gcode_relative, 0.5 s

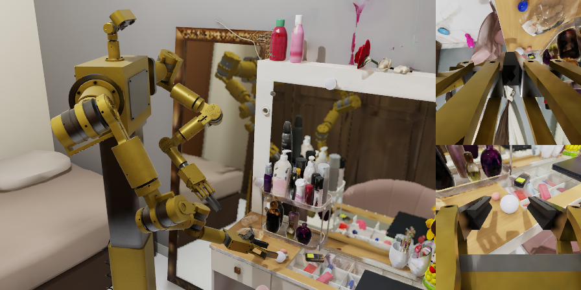R 556 -110 179, 77 43 -47, 48 -87 0, 60. L 328 25 287, 68 -47 -57, 57 82 0, 0. Camera 479 -1436 1104, -9 93 -34, 99 10 0

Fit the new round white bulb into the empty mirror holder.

T1 G91 G1 X25.1 Y9.2 Z-26.7 A0.5 B-0.4 C-0.9 S60.1
T2 G91 G1 X0.0 Y0.0 Z0.0 A0.0 B0.0 C0.0 S0.2
